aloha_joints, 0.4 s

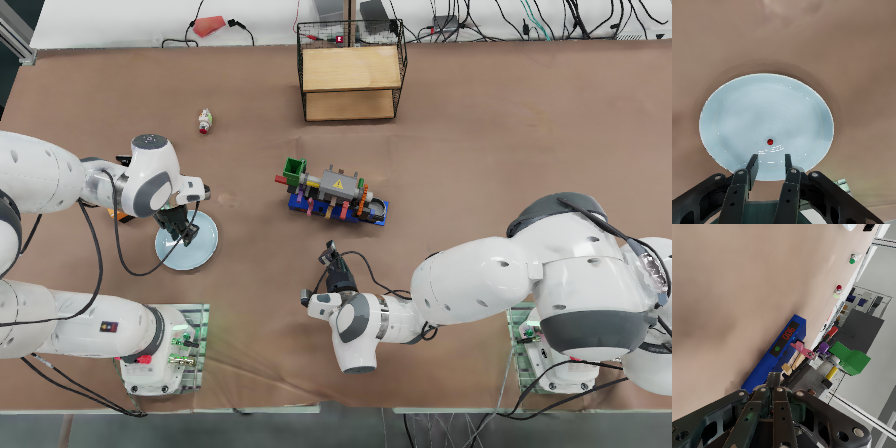R joints 77 37 12 -116 -95 111 33, 222 64 85, 90 20 -40, 25 51 82, 0. L joints -6 -2 -6 -163 6 140 10, 252 491 61, -34 16 -93, -43 -90 0, 32. Camera -57 34 1055, 33 2 -94, -1 -100 -2
[-0.097, -0.040, -0.097, -2.842, 0.102, 2.438, 0.170, 0.39, 1.346, 0.644, 0.207, -2.029, -1.652, 1.930, 0.583, 0.00]

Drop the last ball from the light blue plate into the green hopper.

[-0.095, -0.012, -0.090, -2.816, 0.106, 2.429, 0.157, 0.39, 1.346, 0.644, 0.207, -2.029, -1.652, 1.930, 0.583, 0.00]
